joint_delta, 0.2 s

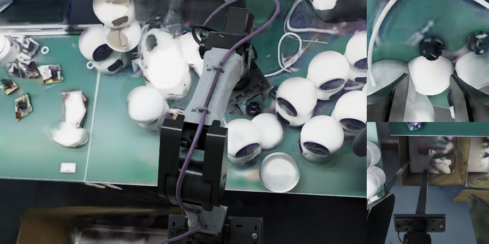R joints -12 86 110 -86 -6 -9, 279 -391 311, 49 -1 -87, -2 -100 0, 87. L joints -9 102 71 -57 2 -40, 285 266 58, 1 -5 -100, 52 -86 5, 49. Camera -2 215 1060, 23 19 -95, 4 -98 -18

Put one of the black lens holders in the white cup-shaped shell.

L511523520492535515501
